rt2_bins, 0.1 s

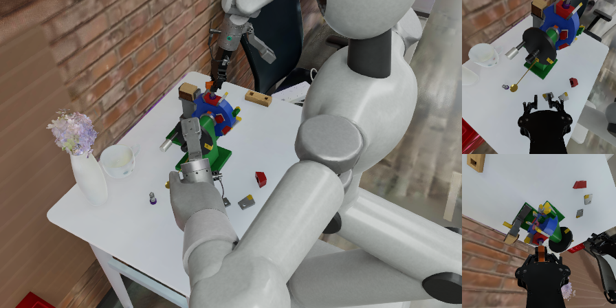R 413 -88 263, 24 17 -95, -66 75 -3, 14. L 317 146 151, 35 -55 -75, -76 -64 11, 27. Camera -76 710 983, 32 -60 -73, -88 -47 0

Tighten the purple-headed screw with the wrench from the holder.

0 128 128 128 129 128 114 255 128 128 128 128 128 128 157
